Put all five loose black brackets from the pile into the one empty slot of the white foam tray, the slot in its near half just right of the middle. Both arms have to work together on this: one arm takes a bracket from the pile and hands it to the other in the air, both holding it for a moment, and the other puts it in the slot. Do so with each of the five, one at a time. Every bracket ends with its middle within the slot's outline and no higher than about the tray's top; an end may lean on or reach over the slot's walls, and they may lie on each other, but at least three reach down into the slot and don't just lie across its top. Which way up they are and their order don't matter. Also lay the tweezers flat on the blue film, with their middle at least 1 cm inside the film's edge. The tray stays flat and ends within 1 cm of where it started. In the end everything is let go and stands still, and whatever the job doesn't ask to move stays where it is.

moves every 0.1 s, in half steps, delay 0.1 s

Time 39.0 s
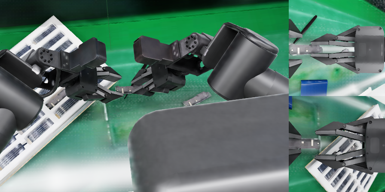C569 R496700330435576493489500599018e595652282 L486697330570571509512500401039e414647248

R492498500 L508504500
R496500502
hold
hold
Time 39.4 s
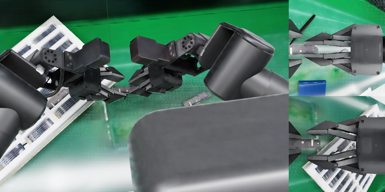C569 R494700330436576493489500599018e594653282 L487698330570571509512500401039e414648248

hold
hold
L498500498500500500461
L498502496500498500461
L498502498500498500472
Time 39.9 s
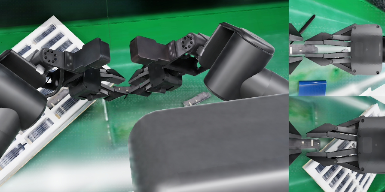C569 R494700330436576493489500599018e594653282 L487698330570571509513500401023e414648248

L498500498500500500482
L498500498500500500482
L498500498500500500482
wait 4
R502500500500500500540
R502500500500500500540
R500500500500500500538
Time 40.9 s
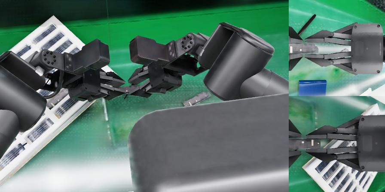C569 R494700330436576493489500599034e594653282 L487698330570571509513500401018e414648247

R500500500500500500518
R500500500500500500506
hold
hold
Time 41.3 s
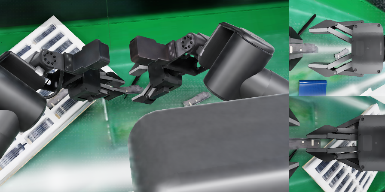C569 R494700330436576493489500599062e595652282 L487698330570571509513500401018e414647247

hold
R514500501 L484496499
R528500504 L470490498
R554504503500492496500 L452492497500488500490
R568506502500486492500 L446494497498478500490
R556506507502490494500 L456498495498480502490
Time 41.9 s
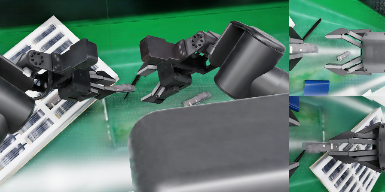C569 R501700330437577490485500599062e599651282 L480696330569571513518500402018e411646244

R552508503502488494500 L456498495500478502490
R564512500502482492500 L448500495500472502490
R562512506502486492500 L452504495498476502490
R560514506503486490500 L450506495498474502490
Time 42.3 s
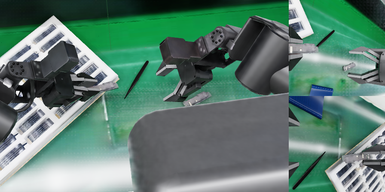C569 R515702331443581485474500597062e608646283 L469696329565572526537500407018e408643235

R564518500503482490500 L438508496498466502490
R548516503502488494500 L454508493498478502490
R546518503502490494500 L454512493498476502490
R552524499502484492500 L438516498500466502490
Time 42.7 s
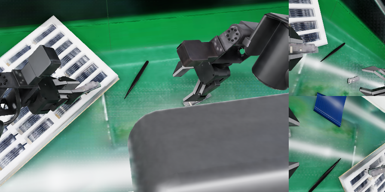C569 R524704331448583481465499594062e613642283 L460697329559573536552500415018e407642229

R558532502503484490500 L434522494498464502490
R546530501500488492500 L444524493498468500490
R528520500500494496500 L468516496498480500490
R520520501500496498500 L476520495498492500490
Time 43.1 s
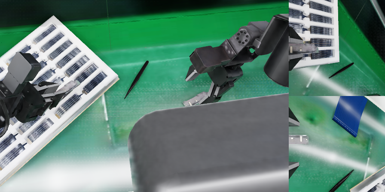C569 R533709331454586477456500590062e615640283 L449701329548573548570500428018e409643221

R518522501 L476522499
R518524501 L476524497
R512520499 L486520497
R508518496 L492518500
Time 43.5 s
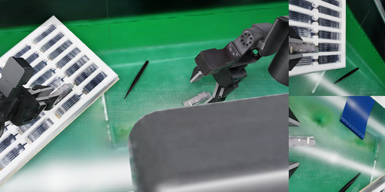C569 R536713332454586477455500589062e616640283 L444705329547573549571500430019e409643220

R506516496 L498518498
R504516498 L500516498
R502516498 L502516500
R500516498 L502516500
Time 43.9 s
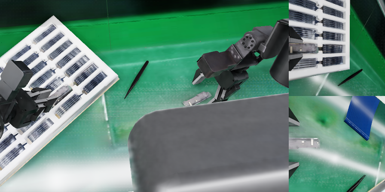C569 R538715332455586477455500589062e616640283 L443708329547574548572500430019e410644220

R498512496 L502512500
R498506496 L502506500
R496504498
R496502498
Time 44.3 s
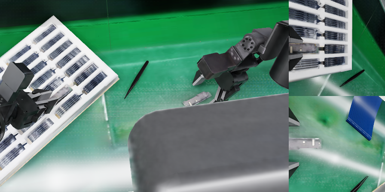C569 R538717332455586477455500589062e615641283 L443710328547574548572500430019e410644221

R496502498
hold
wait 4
R500500498500500498460 L500500500500500500522
R500500498500500498460 L500500500500500500522
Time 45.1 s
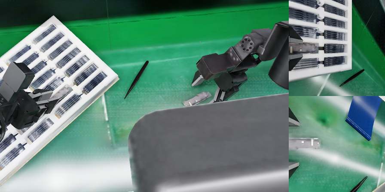C569 R538717332455586477455500589056e615641283 L443710328547574548571500430019e410644221

R500500498500500500460 L500500500500500500519
R500500500500500500469 L500500500500500500506
R500500500500500500481 L502488500
R502500500500500500483 L506476500
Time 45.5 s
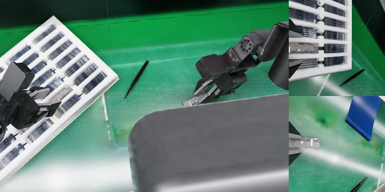C569 R537717331455586477455500589018e615641283 L444710328548574548571500430039e410644221

R500486500500500500483 L518462501500508500500
R498472500500500500483 L530458500500516500500
R482454503500506502490 L542460503502524498500
R466442504500512506490 L550468501502530498500
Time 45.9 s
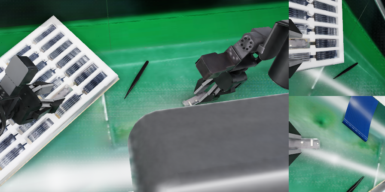C569 R536714331455586477456501590018e616641282 L448703329551573544566500425039e408642223

R468454500500510506490 L536480502500522500500
R460468500500512506490 L536484502500520500500
R444472501498516508490 L546486501500526498500
R442472498498512508490 L540488502502522498500
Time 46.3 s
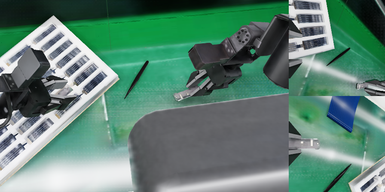C569 R529706331449584481464500593018e615641282 L457699329559573535552499414039e406641228

R440480498500514508490 L542490505502522500500
R432482500500516508490 L554492501500530500500
R448488495498510508490 L542492503500522498500
R452490499500510506490 L542494505500520498500
